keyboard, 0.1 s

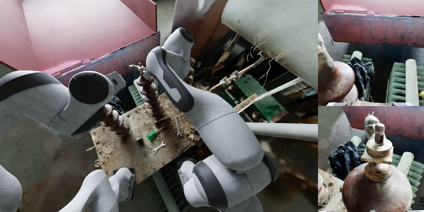R -45 453 422, -52 84 17, 52 15 84, 52. L -263 395 242, -42 79 45, 75 2 66, 36. Camera 962, 0 92 39, 100 0 0

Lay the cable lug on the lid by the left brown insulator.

R> a3 r1 w4 L> a5 f1 s6 x6
